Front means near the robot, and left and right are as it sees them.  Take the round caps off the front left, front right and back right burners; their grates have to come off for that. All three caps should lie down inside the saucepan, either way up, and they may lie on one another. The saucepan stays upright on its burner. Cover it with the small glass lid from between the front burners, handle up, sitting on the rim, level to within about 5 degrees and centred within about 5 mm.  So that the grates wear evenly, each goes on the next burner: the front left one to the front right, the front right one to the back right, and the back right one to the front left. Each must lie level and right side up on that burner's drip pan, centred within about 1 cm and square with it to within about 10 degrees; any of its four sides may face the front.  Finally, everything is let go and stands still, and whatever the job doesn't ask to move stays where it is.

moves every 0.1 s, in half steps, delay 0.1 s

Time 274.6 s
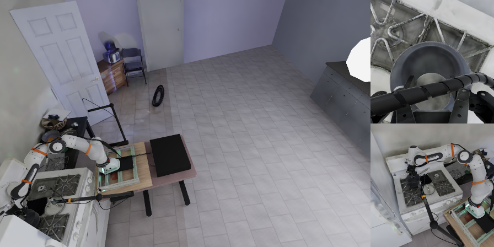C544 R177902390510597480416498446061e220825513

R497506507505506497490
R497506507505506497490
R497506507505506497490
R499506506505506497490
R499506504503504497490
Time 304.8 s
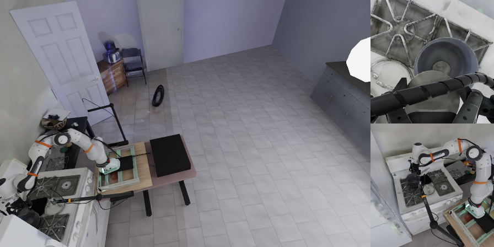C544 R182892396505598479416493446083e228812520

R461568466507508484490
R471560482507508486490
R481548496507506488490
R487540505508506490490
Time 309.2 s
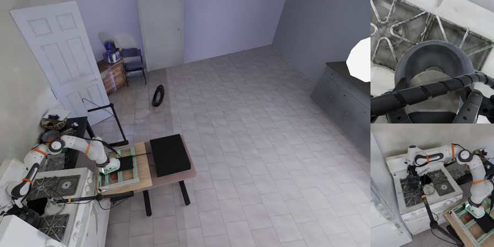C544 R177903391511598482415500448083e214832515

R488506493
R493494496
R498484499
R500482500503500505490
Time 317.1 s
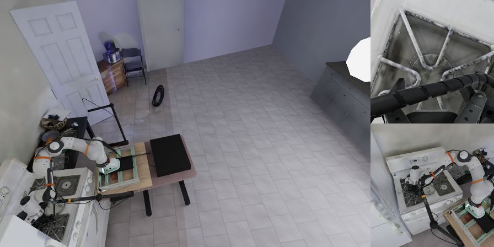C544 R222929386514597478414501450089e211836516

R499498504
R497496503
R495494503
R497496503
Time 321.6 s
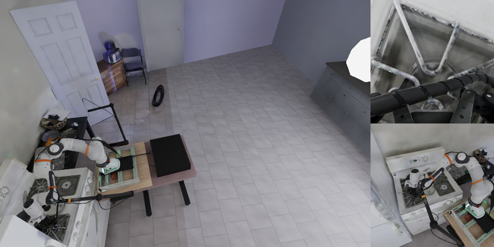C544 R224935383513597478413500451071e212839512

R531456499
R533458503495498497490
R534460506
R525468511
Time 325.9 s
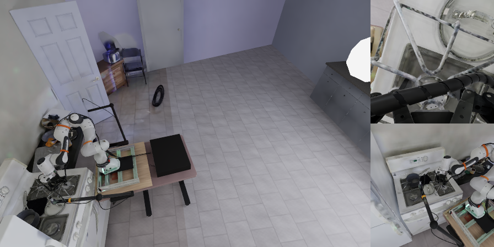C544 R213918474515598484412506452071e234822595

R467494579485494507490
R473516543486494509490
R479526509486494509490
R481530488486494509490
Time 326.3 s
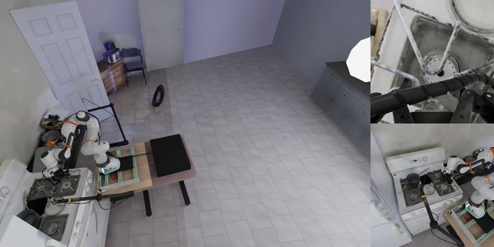C544 R212924487517597484412507452071e242827606

R478518476486494509490
R475508473486494511490
R473496471488496511490
R471490472488496511490
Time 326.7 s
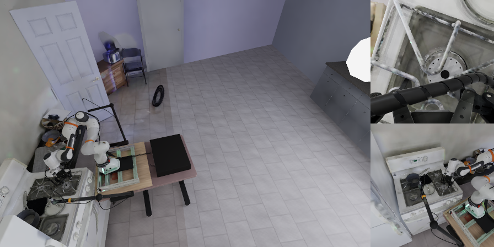C544 R213930488518597483413507452071e240829606

R471484472489496513490
R469480474489498513490
R469476474489498513490
R469476474488498511490
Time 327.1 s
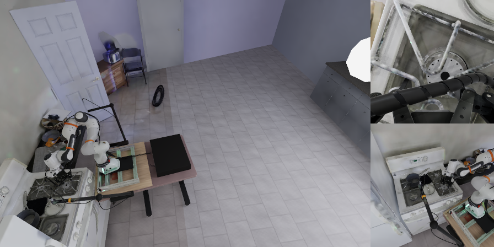C544 R213931487517597482413507451071e239830606

R469476474488498511490
R470476476490498510490
R475476479492498510490
R482480484493498506490
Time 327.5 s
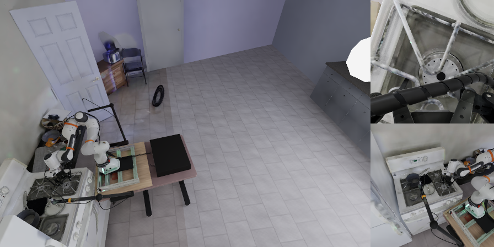C544 R210930486514597480413502450071e239831607

R489482486495500503490
R496490493
R500496498
hold
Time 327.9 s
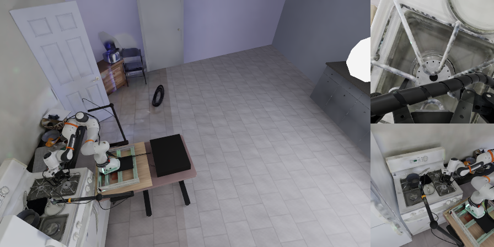C544 R209928484513596477413500450071e239832607

R501502506
R501502506
R501502506
R501502506
R501502504
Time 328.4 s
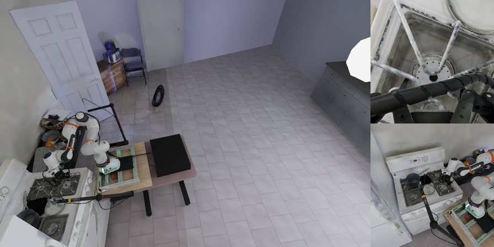C544 R209928484513596477413500450071e239833608

hold
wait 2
R498514499
R497528495
R494538493
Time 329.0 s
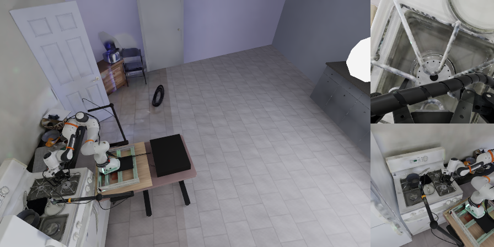C544 R209928484512597478413500450071e238833607

R494544491
R494538491
R494530491
R494520493
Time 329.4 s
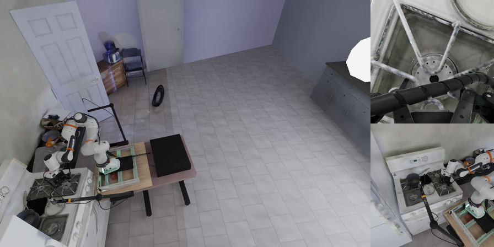C544 R209933484513597479413501450071e236834606

R495514495
R495512495
R495510495
R495510497
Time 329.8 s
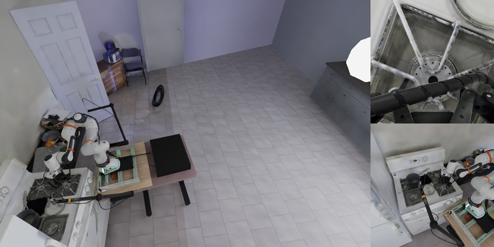C544 R209934483513597478413500451071e235833605

R498506499
hold
hold
hold
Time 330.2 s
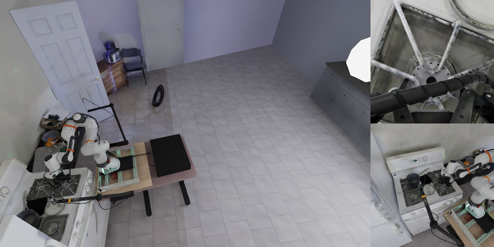C544 R208935483512597478413500451071e235833605

hold
hold
R502502501502498500514
R500502502502498501500
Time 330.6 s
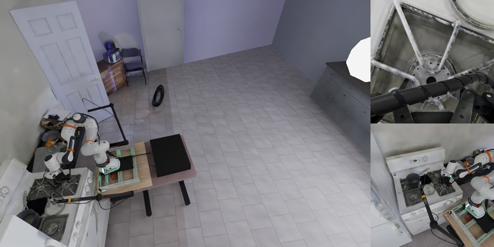C544 R208935483512597478413500451075e235832604

R500502502505498503500
R500502502507500504495
R499502502510500506490
R501502504510500506493
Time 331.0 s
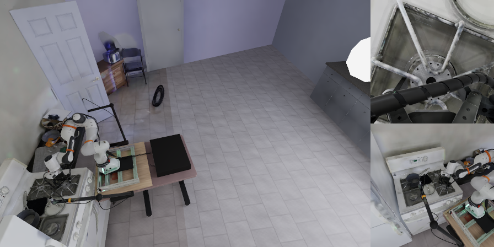C544 R208935482511597479413499450074e234831603

R506506507513500505500
R506504509513500505500
R504504509513500505505
R504504509513500505505
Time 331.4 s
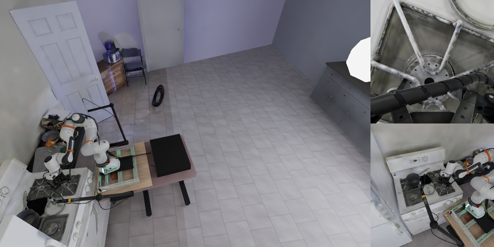C544 R208936482510598482413500450078e233830601

R503502512512500506510
R501500512509500504507
R501486514509500504508
R500472516507500503500
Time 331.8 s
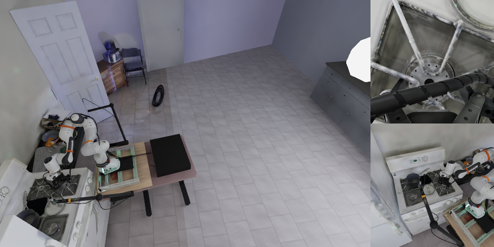C544 R208935482508598484414499449088e233828600

R500460516
R500452518
R503456520
R506460519
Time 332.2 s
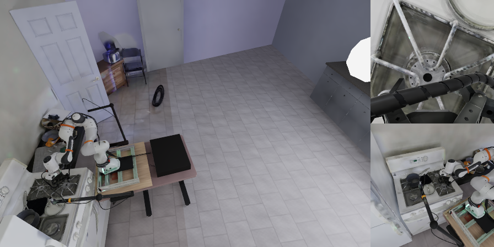C544 R206930483505599486413498450089e235827601

R510470516501500494500
R511476514498500492500
R513484511498498492500
R513488511498498492500
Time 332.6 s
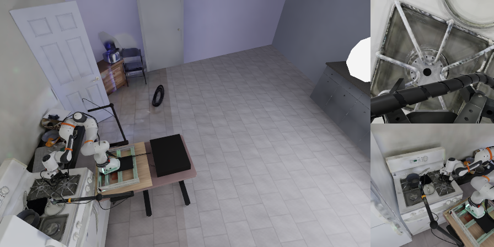C544 R206926484505599487413497451089e237826601

R515492511498498492500
R515492511498498492500
R513492511498498492500
R513492511498498492500
R510492508496498493500
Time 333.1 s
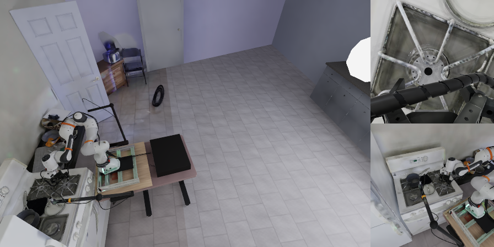C544 R206926484506599487413499451089e237826602

R509496504
R509498502
R506500499
hold
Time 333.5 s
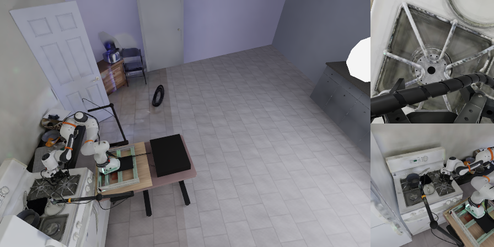C544 R207925485508599486413500450089e238828604

hold
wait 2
R501494477500502500500
R501486452498504499500
R506472408493510496500
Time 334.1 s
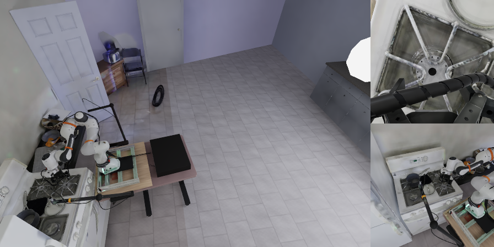C544 R209924483510598485413501450089e235828602

R504460368488516494500
R507462336487522495500
R510472321487526497500
R511490317489530496500
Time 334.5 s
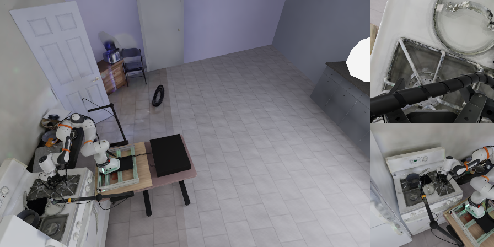C544 R213918461512596476410500457089e225828590

R510506319493532497500
R504516323494534499500
R500518321495534503500
R496518322495536505500
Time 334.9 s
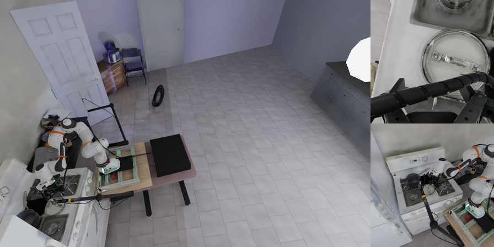C544 R218918438514594470405504468089e216827572

R492516321494536508500
R492516321494534510500
R492518321492534510500
R489526330494530512500
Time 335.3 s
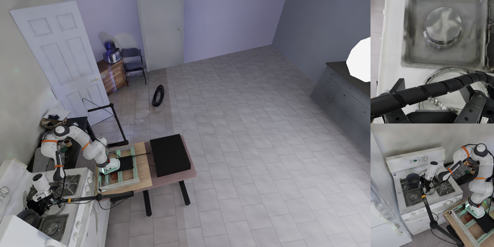C544 R222920413511593466402505482089e211826548

R487536337494526512500
R482548352496520511500
R479556365496516511500
R481556390496512509500
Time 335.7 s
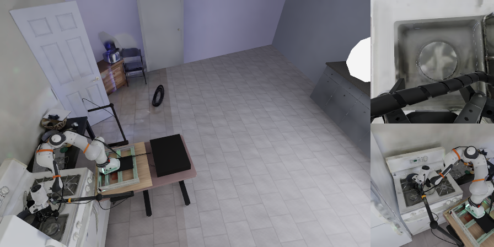C544 R223925389505593464400502492089e212829526

R483554409497510505500
R484548432497508503500
R484542448497506503500
R485536462499506504500
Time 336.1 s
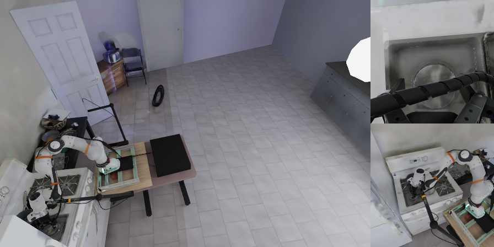C544 R223929381505593463400502493089e212834517

R487532472499506504500
R489526480499504506500
R491524488499504506500
R492522492499504506500
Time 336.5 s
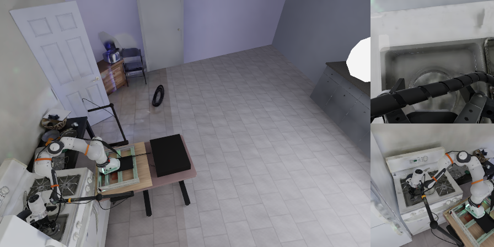C544 R222930378505592462400503494089e212836515

R490522494501504506500
R490522494501504506500
R492522494501504506500
R495518495501504506500
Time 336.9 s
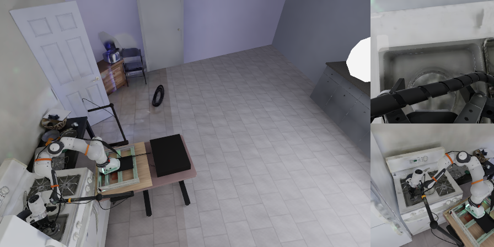C544 R222932378503593463400501495089e212837514

R499512494
R499504496
hold
hold
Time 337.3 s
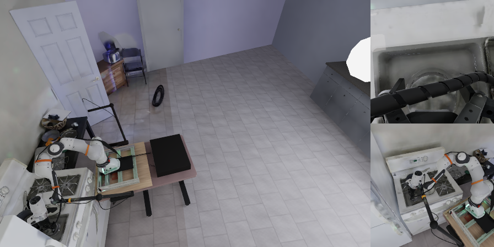C544 R222933377502593463400500496089e213837513

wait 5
R501500504
R501500504
R500510508
R500522510
R501528512
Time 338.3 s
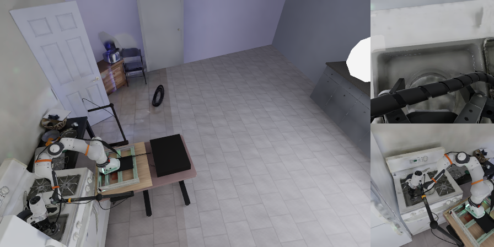C544 R221934377501593463400500496089e213837513

R503530514
R506526509
R508520506
R509514502
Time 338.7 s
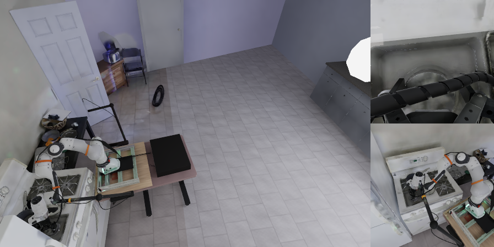C544 R220938379501593463400499496089e212838513

R509510502
R507510503
R507510503
R507510503
R507510503
R507510503
R507510503
R507508503
R507508503
R505508503
R505508503
R505508503
R505508503
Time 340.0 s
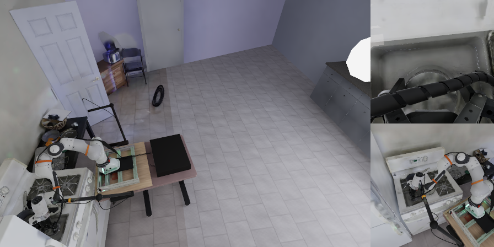C544 R222940379502593463400500496089e212838513

R498496499
R495486495
R495484495
R495484495
R495482495
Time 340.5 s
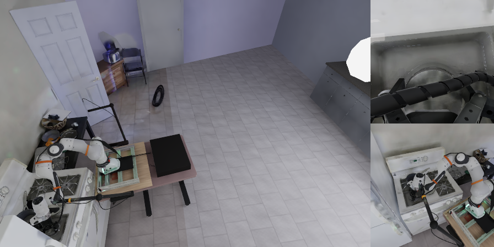C544 R222940379502593463400501496089e212839513

R495480497
R496482501
R497486505
R496492507
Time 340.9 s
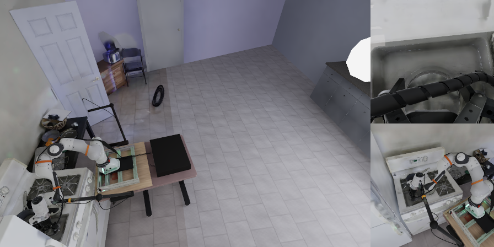C544 R222938378502592462400500496089e212839513

R496494509
R496496509
R498498509
R498498509502500500477
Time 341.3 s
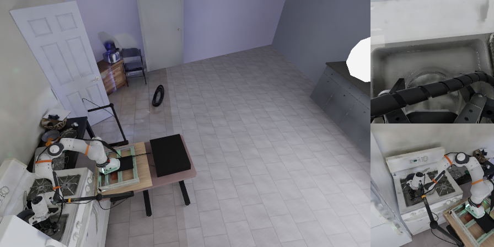C544 R222937378502592461400500496089e212839513

R498498509502500500477
R498498509502500500480
R500500510502500500490
R502502510504500499492
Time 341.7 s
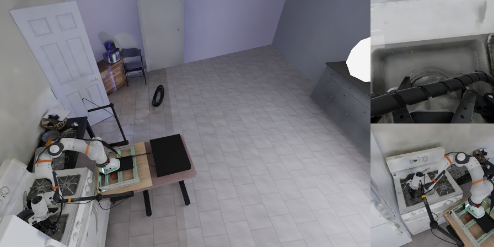C544 R221936377501592461400500496066e212838513

R505514513
R504512509
R504512509
R504512509
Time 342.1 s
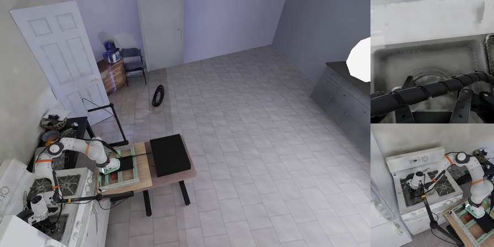C544 R221936378501592461400500496066e212838513

R504512509
R504512507
R504510507
R501510506
R501510506
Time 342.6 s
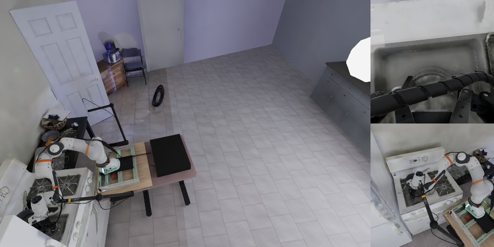C544 R221936378501593462400500496066e212837513

R501510504
R501510504
R501510504
R501510504
R501510504
R501510504
R501510504
R501510504
R501510504
R501510504
R501510504
R501500504502500500508
R501488506502500500508
R499486523513498501511
R494482536521496501505
R491484551527492502508
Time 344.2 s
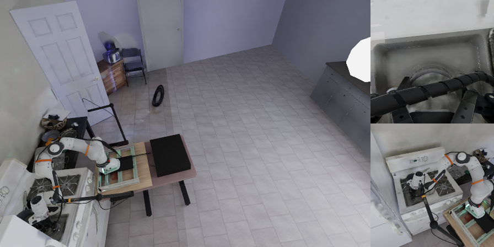C544 R222937383502596471400501495080e213836514

R490482554531492503500
R487484552530492503507
R488482544528492504500
R486482530522492505505
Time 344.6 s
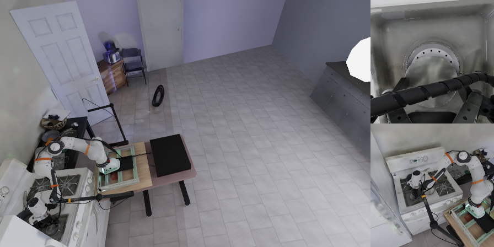C544 R221938395502599490400501491087e214833514

R485480514515494505500
R487476497507496504500
R489474486503496503500
R488472476
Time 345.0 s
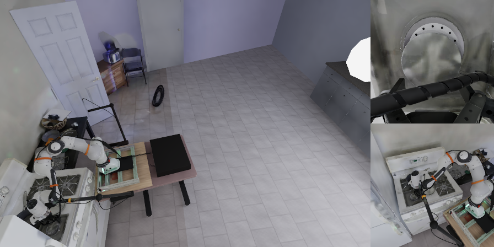C544 R221939400502600498401501489088e215832514

R489472472
R490472467
R490472467495500503500
R490472465495500503500
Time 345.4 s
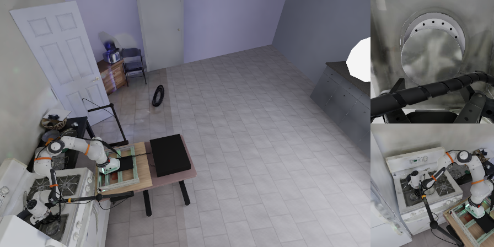C544 R221939400502600499401501489088e215832513

R490472465494500501500
R491476471
R496484481
R496494493
